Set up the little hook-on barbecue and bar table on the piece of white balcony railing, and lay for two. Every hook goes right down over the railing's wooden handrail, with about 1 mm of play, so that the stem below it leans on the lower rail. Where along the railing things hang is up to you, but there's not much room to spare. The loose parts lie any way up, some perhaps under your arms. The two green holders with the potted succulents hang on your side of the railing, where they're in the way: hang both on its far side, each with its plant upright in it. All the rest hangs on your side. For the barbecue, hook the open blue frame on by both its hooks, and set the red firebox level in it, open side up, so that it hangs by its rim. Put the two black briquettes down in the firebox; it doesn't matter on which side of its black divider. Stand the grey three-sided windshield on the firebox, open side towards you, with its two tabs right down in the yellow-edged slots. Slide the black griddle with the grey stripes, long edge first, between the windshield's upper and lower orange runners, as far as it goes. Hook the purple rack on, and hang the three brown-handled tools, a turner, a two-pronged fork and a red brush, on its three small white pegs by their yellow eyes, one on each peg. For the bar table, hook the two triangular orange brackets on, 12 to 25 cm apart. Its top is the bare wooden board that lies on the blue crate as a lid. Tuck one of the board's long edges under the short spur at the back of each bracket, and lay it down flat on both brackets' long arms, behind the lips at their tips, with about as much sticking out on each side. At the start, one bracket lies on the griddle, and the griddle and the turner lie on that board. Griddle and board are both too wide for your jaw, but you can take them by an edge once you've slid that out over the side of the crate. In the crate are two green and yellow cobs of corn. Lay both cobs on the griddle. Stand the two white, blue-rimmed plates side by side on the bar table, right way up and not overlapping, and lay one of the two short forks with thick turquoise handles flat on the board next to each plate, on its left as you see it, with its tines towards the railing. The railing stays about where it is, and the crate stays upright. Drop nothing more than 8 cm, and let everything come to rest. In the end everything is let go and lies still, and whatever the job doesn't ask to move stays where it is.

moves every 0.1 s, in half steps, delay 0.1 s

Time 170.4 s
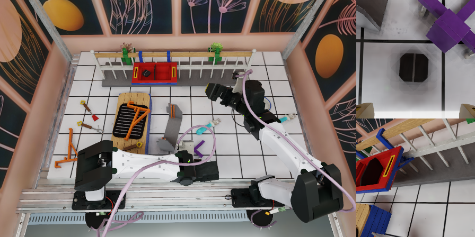C561 R540684382451538579581554524093 L509722320501588548600498501056

hold
hold
hold
hold
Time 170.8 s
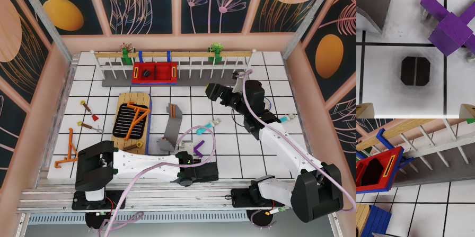C561 R540684382451538579581554524093 L509722320501587550600498501056

hold
L505512512498502499500
L510522524497506496500
L509538534499508497500
L507544538499510497500
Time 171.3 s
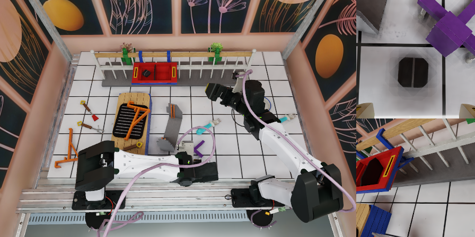C561 R540684382451538579581554524093 L509724321502586550600497500056

L510540532499510497500
L512532524497508496500
L515526519497506496500
L509524516
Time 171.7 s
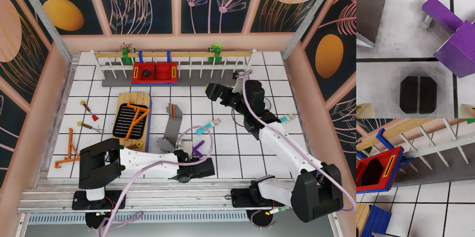C561 R540684382451538579581554524093 L508730326503586551600498498056

L506524514
L503520511
L502518508
L502518505495504502500
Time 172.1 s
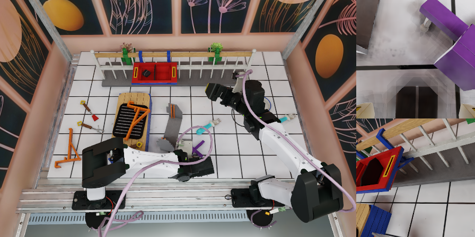C561 R540684382451538579581554524093 L509733327503586551600498497056

L500520504496504503500
L503518504
L503512504
L503506504
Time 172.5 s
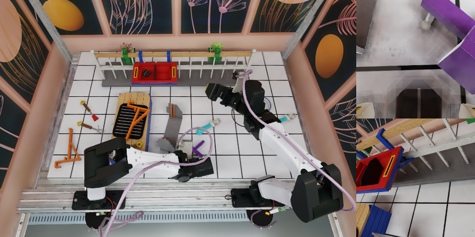C561 R540684382451538579581554524093 L508735328503586551600499496056

L503502504
L501502503
L501502503
hold
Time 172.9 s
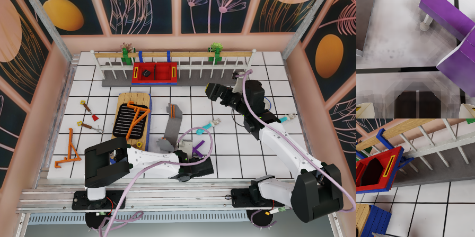C561 R540684382451538579581554524093 L509736328503586551600499496056

hold
hold
hold
hold
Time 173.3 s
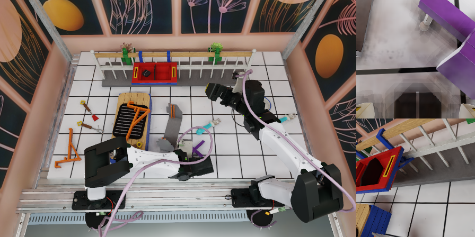C561 R540684382451538579581554524093 L509736328503587550600499495056

L500500500500498500461
L500500500500498500461
L500500500500498500479
L500500500500500500488
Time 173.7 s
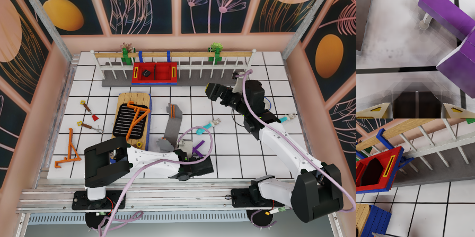C561 R540684382451538579581554524093 L509736328503587550600499495031

L500500500500500500488
L500500500500500500488
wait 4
L500480500
L497462501499500502490
L501434494498500499490
L504408488500502496490
L500376487505506491490
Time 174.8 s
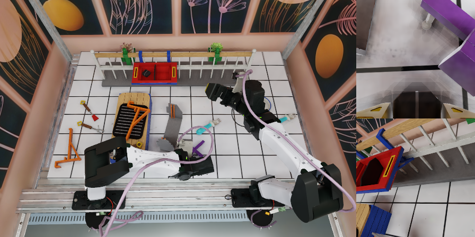C561 R540684382451538579581554524093 L508734328501587549600501495031

L494352486510510490490
L485338508515512490490
L478336529518512492490
L477348556515512492490
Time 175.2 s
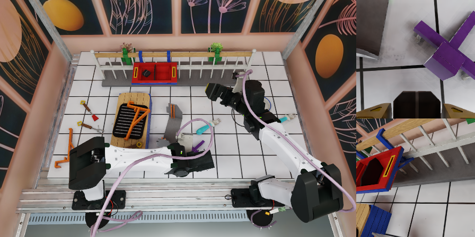C561 R540684382451538579581554524093 L509717327508586550600495492031

L480358571510512494490
L487384579508512493490
L496404575508516493490
L503420567506520492490
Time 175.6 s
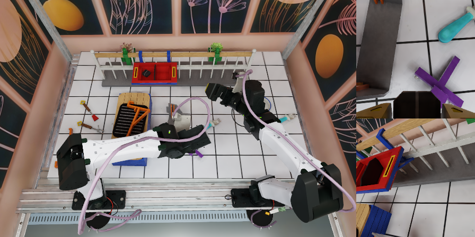C561 R540684382451538579581554524093 L507700340512583554599492490031

L507434542505518491490
L512438550507518490490
L517446561510520490490
L520446581515520490490
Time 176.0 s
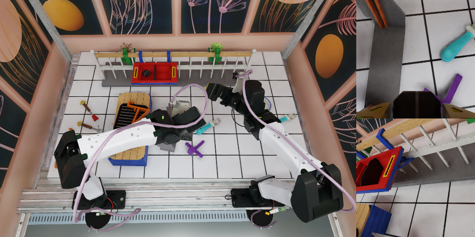C561 R540684382451538579581554524093 L505696348514583553599493485031

L525450572515516490490
L525454572516520491490
L521456575515522492490
L514452589517524493490
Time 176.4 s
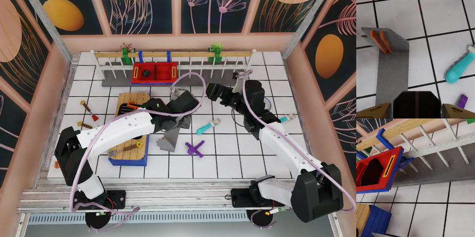C561 R540684382451538579581554524093 L504693359516582555598494480031

L516450577518520492490
L517450575518520492490
L514452576518522492490
L511450590520522493490
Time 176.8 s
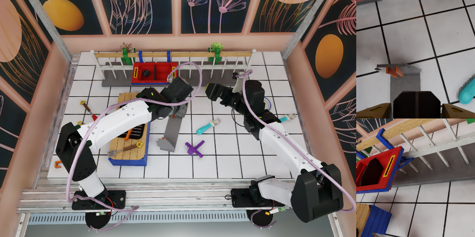C561 R540684382451538579581554524093 L501692370518581557597497475031

L510452575518518492490
L510448575520518493490
L509446577523520492490
L505442589524522493490
